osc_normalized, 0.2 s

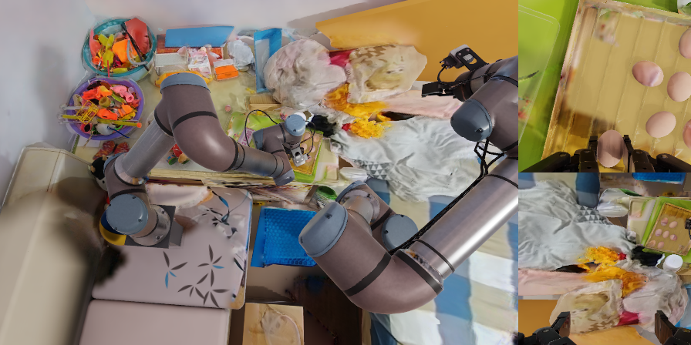R 376 -474 598, 46 4 -89, -3 100 3, 88. L 368 -90 81, 1 1 -100, 1 -100 -1, 28. Camera -154 8 1295, 34 2 -94, 7 -100 1

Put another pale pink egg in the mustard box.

[0.000, 0.000, 0.000, 0.000, 0.000, 0.000, -1.00, 0.001, -0.002, -0.021, 0.000, 0.000, 0.000, 1.00]
